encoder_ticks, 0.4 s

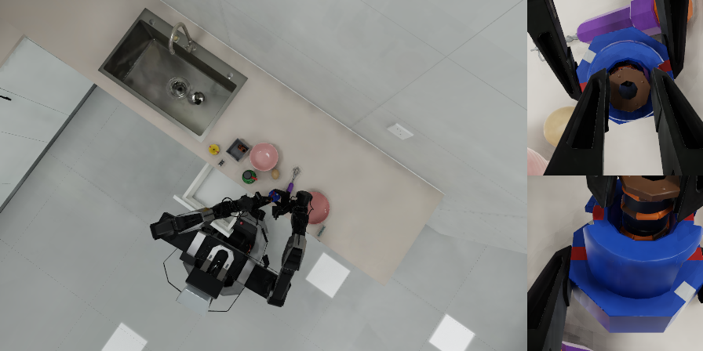R joints 17 141 -104 31 49 -107, 436 -87 62, 5 80 -60, 73 38 57, 58. L joints -46 131 -78 -24 -6 53, 404 -72 98, 54 -68 -49, -75 -13 -65, 20. Camera 422 -28 1478, 5 3 -100, 49 -87 0
2245,3649,868,2400,2604,834,58,1524,3537,1160,1770,1979,2649,20

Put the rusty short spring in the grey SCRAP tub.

2248,3646,874,2393,2606,836,17,1500,3455,1217,1797,2009,2636,0
